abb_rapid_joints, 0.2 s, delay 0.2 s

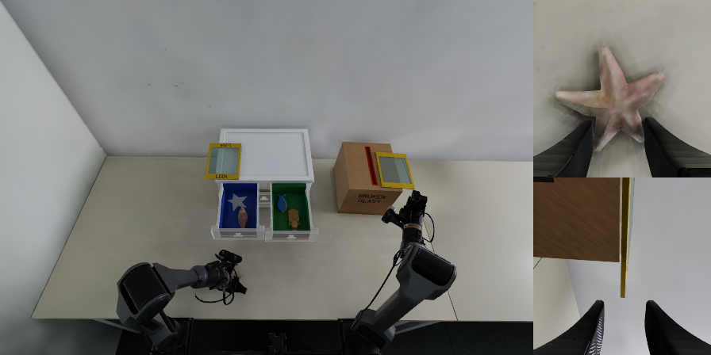R joints -36 106 -41 -18 -58 -82, 418 -522 196, 94 -34 -8, 8 -1 100, 28. L joints -49 93 -27 14 20 -38, 163 135 13, 16 -6 -99, -39 -92 -1, 36. Camera -100 12 1055, 57 -1 -82, 1 -100 2
T_ROB_R: MoveAbsJ [-35.5,106.5,-40.5,-18.3,-58.4,-82.3], vmax, fine, tool0;
T_ROB_R: g_MoveTo 27.7;
T_ROB_L: MoveAbsJ [-49.2,93.5,-27.3,14.2,20.2,-37.8], vmax, fine, tool0;
T_ROB_L: g_MoveTo 35.5;

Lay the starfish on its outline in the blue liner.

T_ROB_R: g_MoveTo 27.1;
T_ROB_L: MoveAbsJ [-49.3,88.0,-29.5,10.0,27.9,-33.4], vmax, fine, tool0;
T_ROB_L: g_MoveTo 0.3;
